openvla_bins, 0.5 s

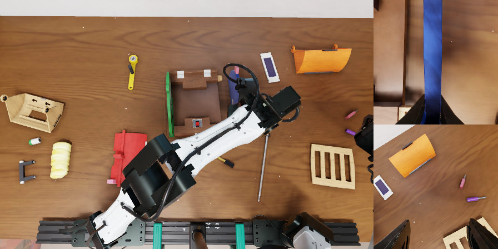R 422 3 554, 33 -50 80, 82 57 2, 48. L 159 -37 744, -3 -18 98, 100 -6 2, 8. Camera 786, 0 -32 -95

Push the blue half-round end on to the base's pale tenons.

133 142 137 123 145 126 134 128 128 128 128 128 128 0
